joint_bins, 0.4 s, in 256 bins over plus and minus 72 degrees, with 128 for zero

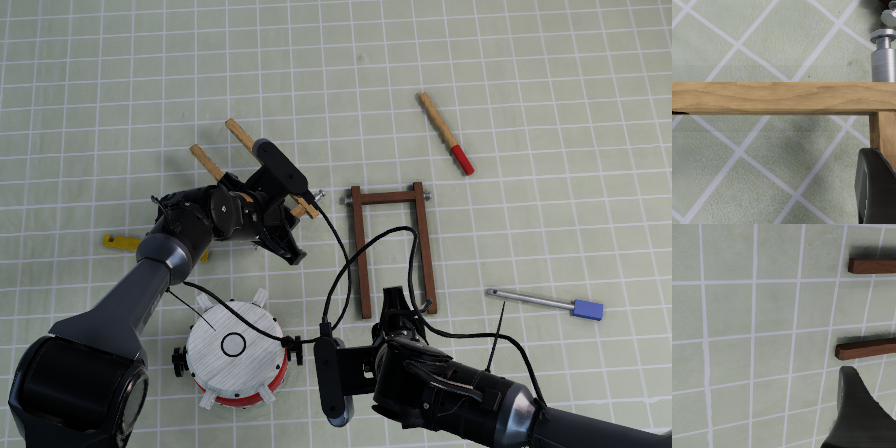R joints 64 90 -71 -23 66 -23, 215 -37 148, 36 -5 -93, 93 10 35, 20. L joints -19 112 -74 -28 32 54, 416 89 48, 31 -39 -87, -78 -62 0, 12. Camera -5 42 1074, 37 -2 -93, -4 -100 0

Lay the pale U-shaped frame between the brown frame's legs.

125 125 130 130 127 127 48 126 127 129 127 129 131 0
